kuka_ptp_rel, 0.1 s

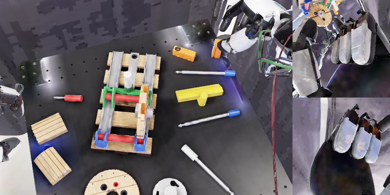R joints -34 -68 89 74 25 -82, 608 -238 76, 40 77 -50, -89 46 0, 33, tips 32 98 72, 33 40 78, 25 75 6, 39 75 -6, 52 74 -22. L joints 35 -36 62 31 -32 16, 457 211 180, 1 -64 -77, 91 -32 27, 31, tips 23 -96 69, 22 -39 72, 23 -72 9, 39 -70 -3, 56 -67 -12. Camera 171 74 698, 47 -14 -87, -29 -96 0

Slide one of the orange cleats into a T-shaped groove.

R: PTP_REL {A1 -0.93, A2 -0.67, A3 0.68, A4 -1.50, A5 0.27, A6 2.24}
R: GRIP(29.6)
L: GRIP(36.9)
